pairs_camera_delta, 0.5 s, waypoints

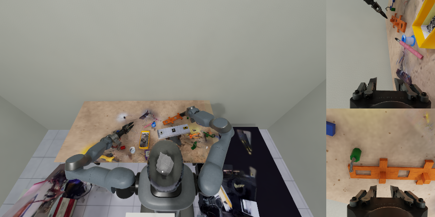R 195 60 1457, -25 7 96, -89 37 -26, 30. L -297 152 1315, 63 -52 58, -4 72 69, 40. Camera 1254, -3 -62 -78

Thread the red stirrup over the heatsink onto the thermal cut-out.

R: position x=-1 y=+0 z=+0 rotation rx=+0.1 ry=-0.3 rz=+0.1 grip=+1 | L: position x=+1 y=+25 z=+31 rotation rx=-19.5 ry=-11.8 rz=+3.0 grip=-1
